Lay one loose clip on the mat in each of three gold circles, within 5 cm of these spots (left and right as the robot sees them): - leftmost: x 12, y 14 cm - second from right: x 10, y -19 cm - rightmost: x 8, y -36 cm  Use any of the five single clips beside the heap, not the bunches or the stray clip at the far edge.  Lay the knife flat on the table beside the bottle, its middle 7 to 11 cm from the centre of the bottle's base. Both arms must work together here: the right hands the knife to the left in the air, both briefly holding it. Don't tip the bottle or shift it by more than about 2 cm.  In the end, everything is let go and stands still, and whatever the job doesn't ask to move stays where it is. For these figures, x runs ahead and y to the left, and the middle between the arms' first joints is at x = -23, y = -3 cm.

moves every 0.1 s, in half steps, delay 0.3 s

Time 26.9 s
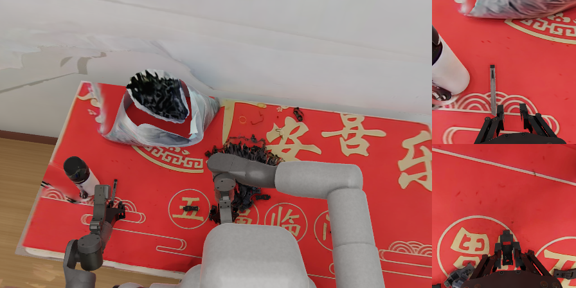C563 R516797329502596473400500494017e581696322 L421790345502567574600500498024e418733217

R640498508500542500490
R635502506500540500490
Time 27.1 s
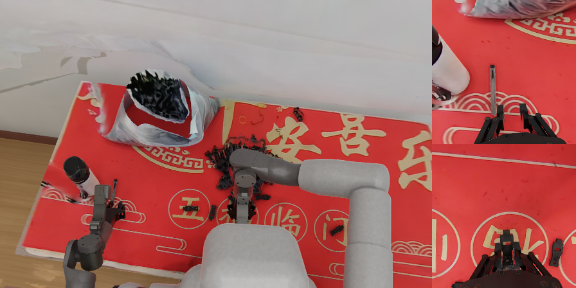C563 R529796330498596473400500508017e594693320 L421790345502567574600500498024e418733217

R633510506500540500490
R585536503500526498490
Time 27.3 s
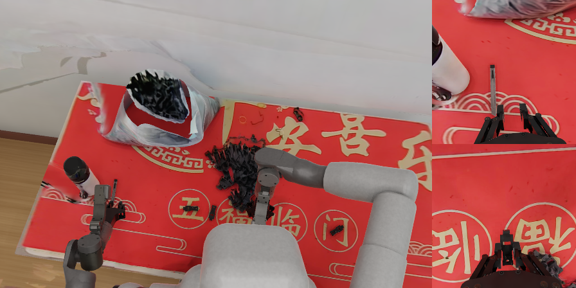C563 R543796331494596474403500523017e607691315 L421790345502567574600500498024e418733217

R540560500500512498490
R507552493
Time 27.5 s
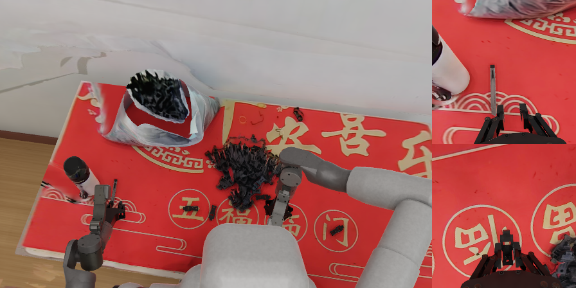C563 R557796332490596475407500536017e616690309 L421790345502567574600500498024e418733217

R503534492
R498512496498500500517
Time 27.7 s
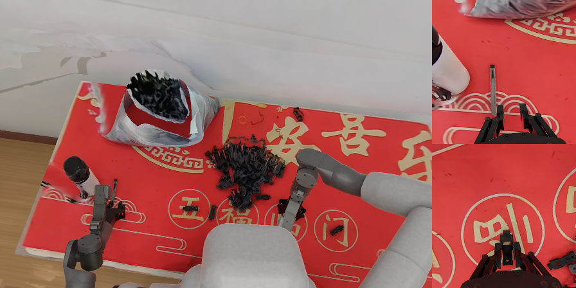C563 R561802333490597476408500540017e619691307 L421790345502567574600500498024e418733217

R500504496498500500517
R500500498500500500515
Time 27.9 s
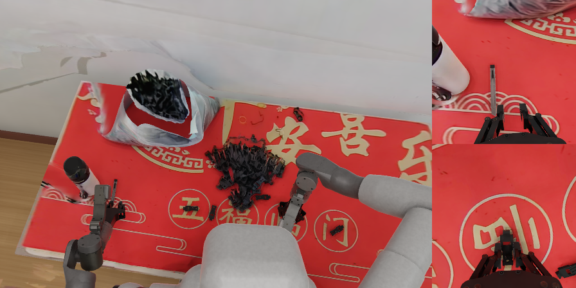C563 R562805333490597476409500541017e618693308 L421790345502567574600500498024e418733217

hold
hold
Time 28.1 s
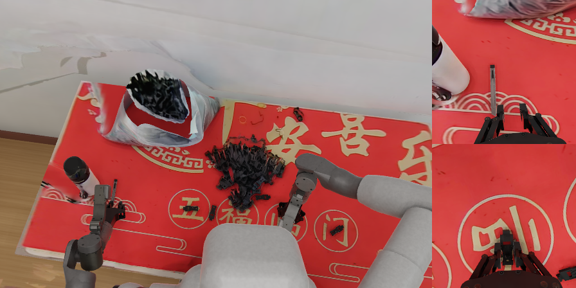C563 R562805332489596476409500541029e618694308 L421790345502567574600500498024e418733217

hold
R502480500
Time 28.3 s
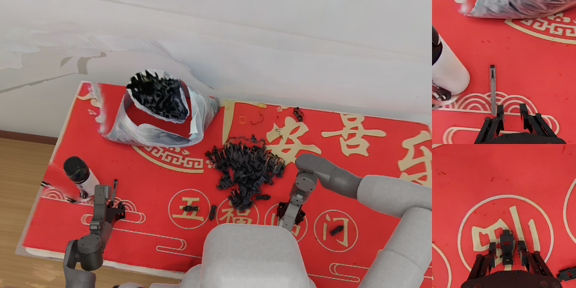C563 R562805332490596476409500540033e618694308 L421790345502567574600500498024e418733217

R500458500
R500430520
R502416536
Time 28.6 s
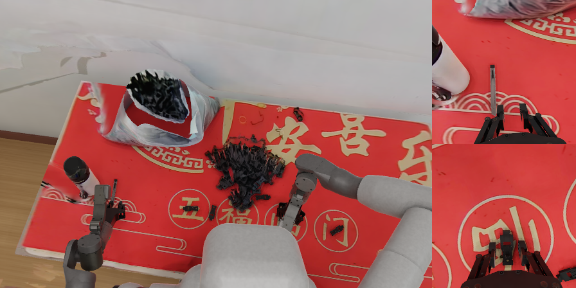C563 R562803332490596475409501541033e619692307 L421790345502567574600500498024e418733217

R503428546
R502446542
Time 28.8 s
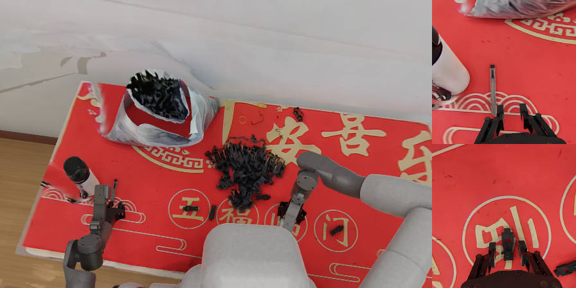C563 R562798332490596475409501541033e620690307 L421790345502567574600500498024e418733217

R501472524
R499490510
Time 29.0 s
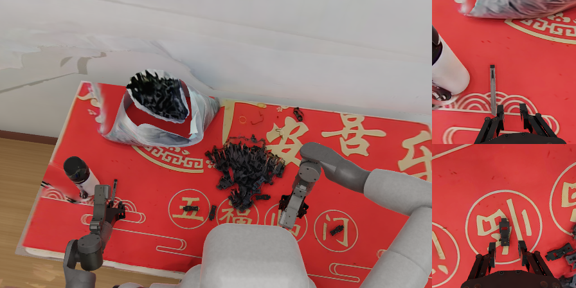C563 R562790337489596475409501541033e620687307 L421790345502567574600500498024e418733217

hold
hold
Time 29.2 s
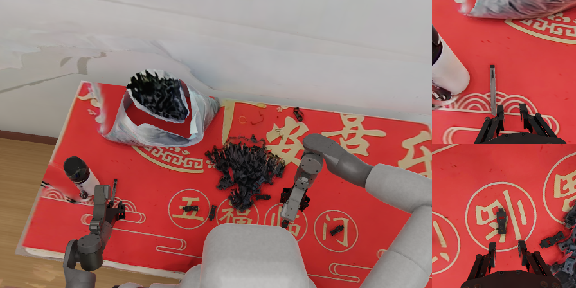C563 R562787340489596476409500541033e619685307 L421790345502567574600500498024e418733217

hold
hold
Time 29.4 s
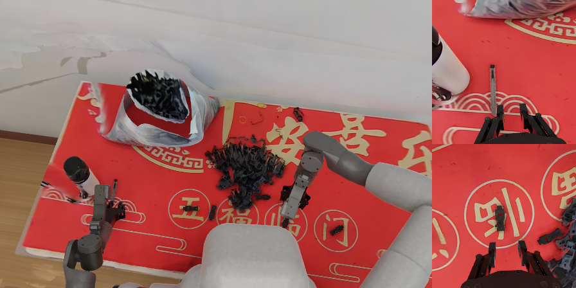C563 R562787340489596476409500541033e619685307 L421790345502567574600500498024e418733217

hold
hold
